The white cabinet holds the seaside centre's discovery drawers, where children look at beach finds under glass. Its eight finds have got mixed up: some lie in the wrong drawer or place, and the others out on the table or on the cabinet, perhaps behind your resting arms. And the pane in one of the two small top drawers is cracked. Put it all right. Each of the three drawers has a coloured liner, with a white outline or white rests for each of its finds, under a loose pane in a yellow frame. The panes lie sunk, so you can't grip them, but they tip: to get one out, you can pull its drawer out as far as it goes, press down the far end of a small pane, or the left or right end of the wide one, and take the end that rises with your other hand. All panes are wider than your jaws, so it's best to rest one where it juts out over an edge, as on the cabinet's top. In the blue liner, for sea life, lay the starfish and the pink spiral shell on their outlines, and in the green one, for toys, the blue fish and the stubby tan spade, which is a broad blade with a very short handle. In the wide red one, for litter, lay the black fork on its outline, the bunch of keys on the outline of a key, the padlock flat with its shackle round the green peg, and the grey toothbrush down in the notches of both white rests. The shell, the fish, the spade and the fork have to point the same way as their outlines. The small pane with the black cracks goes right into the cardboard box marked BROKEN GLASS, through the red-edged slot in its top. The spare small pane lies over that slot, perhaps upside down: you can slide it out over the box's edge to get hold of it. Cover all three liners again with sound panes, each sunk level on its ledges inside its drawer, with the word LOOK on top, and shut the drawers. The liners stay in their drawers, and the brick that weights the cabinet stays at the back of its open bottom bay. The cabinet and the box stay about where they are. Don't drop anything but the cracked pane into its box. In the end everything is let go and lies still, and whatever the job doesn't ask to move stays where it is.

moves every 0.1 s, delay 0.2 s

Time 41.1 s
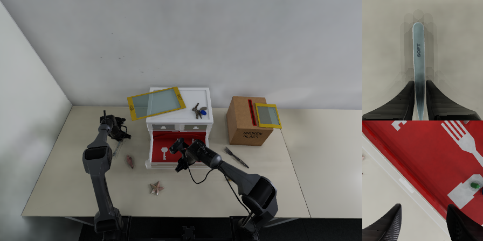C555 R512721347492598518577495564046 L412755391494600508598507480011

R532507546497546500500
R527511546497543500500
R519510537498533500500
R514507527499524500500
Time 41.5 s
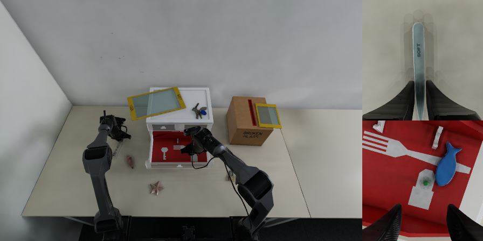C555 R523724362500599516598498517046 L412755391494600508598507480011

R508501514500513499500
R504498506500506499500
R503496503
R503496502
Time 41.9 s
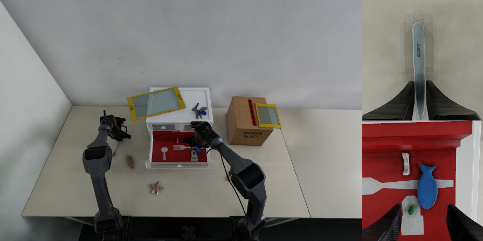C555 R525727368502599515600499497046 L412755391494600508598507480011

R503496502
R502496502
R502497502
R502498501
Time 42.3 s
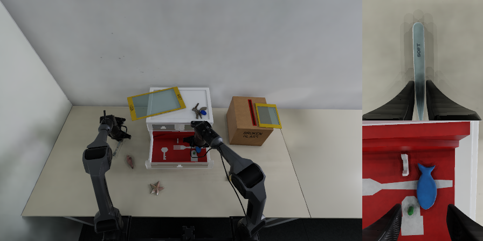C555 R526726368502599515600498497046 L412755391494600508598507480011

hold
hold
hold
hold
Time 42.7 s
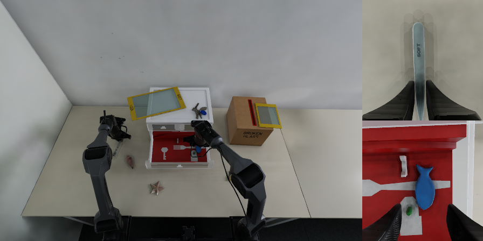C555 R526726368503599515600497497046 L412755391494600508598507480011

R500511501500501499500
R501522503499501499500
R502533503498501498500
R502540504498501499500
R501535503
R500527503
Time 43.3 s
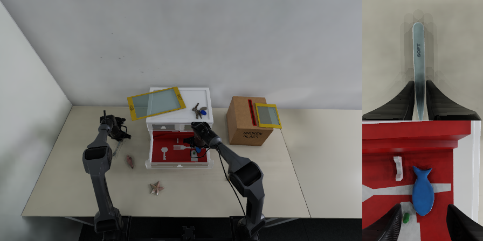C555 R527734369505599513600495495046 L412755391494600508598507480011

R500515502
R500508501
R500504500
R500504500
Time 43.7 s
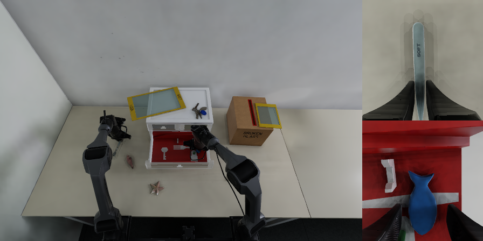C555 R527740370505599512600495494046 L412755391494600508598507480011

R500504499
R500503499
R500503500
hold
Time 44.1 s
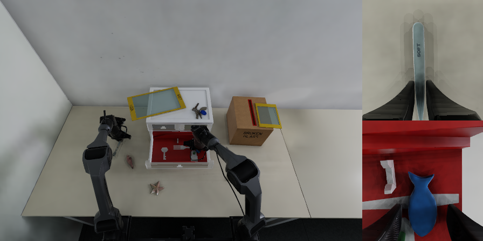C555 R527740370505599512600495494046 L412755391494600508598507480011

hold
hold
hold
hold
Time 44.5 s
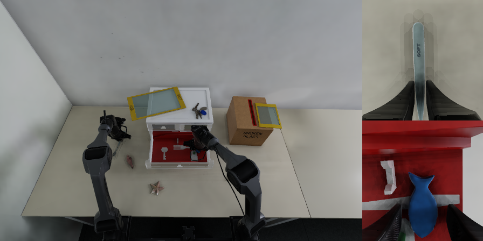C555 R527740370505599513600496495046 L412755391494600508598507480011

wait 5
R500502499
R500502499
R500502499499500500460
R500502499499500500460
R501502498499500499470
R501502498499501499472
R501502498499501499472
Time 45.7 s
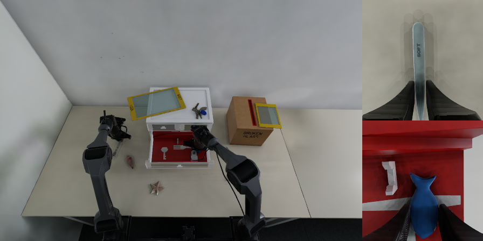C555 R527740370504599514600496495029 L412755391494600508598507480011

R501502498499500499472
R501492498
R500481499
R500464499502500501490
R498447501505499503490
R496446504507499505490
R495451505507498505490
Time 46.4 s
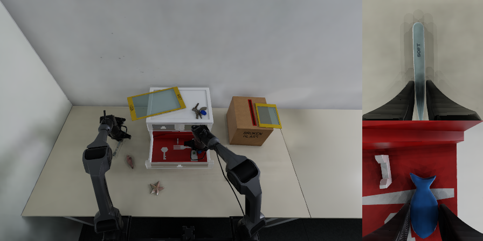C555 R528736369507599511600494494029 L412755391494600508598507480011

R495466504506499504490
R496476504504499503490
R496481504504499503490
R495482504504499504490
